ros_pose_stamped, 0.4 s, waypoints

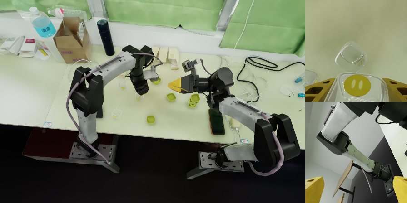R 226 -39 292, -12 99 7, 47 12 -88, 79. L 319 107 104, 1 -7 -100, -87 -49 3, 48. Camera -161 25 852, 48 1 -88, 7 -100 2
right_pose: {position: {x: 0.2258, y: -0.0392, z: 0.2924}, orientation: {x: -0.649, y: -0.206, z: -0.139, w: 0.719}}
right_gripper: {position: 0.0787}
left_pose: {position: {x: 0.3186, y: 0.1068, z: 0.1039}, orientation: {x: 0.863, y: -0.503, z: 0.022, w: 0.030}}
left_gripper: {position: 0.0480}

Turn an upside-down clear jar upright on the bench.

right_pose: {position: {x: 0.2258, y: -0.0392, z: 0.2923}, orientation: {x: -0.649, y: -0.206, z: -0.138, w: 0.719}}
left_pose: {position: {x: 0.3304, y: 0.1139, z: 0.0940}, orientation: {x: 0.875, y: -0.485, z: -0.004, w: 0.005}}
left_gripper: {position: 0.0372}
